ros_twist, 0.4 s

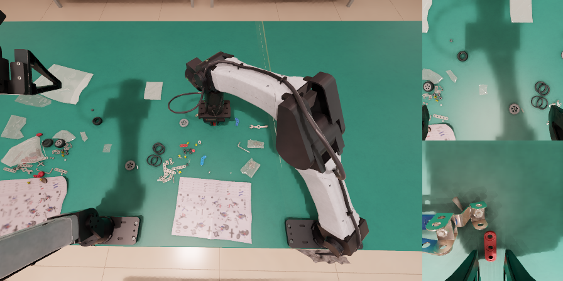R 355 -4 16, -2 -1 -100, 1 -100 1, 22. L 271 349 314, 46 -1 -89, -2 -100 0, 98. Camera 52 -3 556, 39 2 -92, 2 -100 -1

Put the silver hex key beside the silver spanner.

right_twist: {linear: {x: -0.009, y: -0.009, z: 0.074}, angular: {x: 0.09, y: -0.11, z: 0.17}}
right_gripper: {position: 0.023}
left_twist: {linear: {x: 0.000, y: 0.000, z: 0.000}, angular: {x: 0.00, y: 0.00, z: 0.00}}
left_gripper: {position: 0.098}
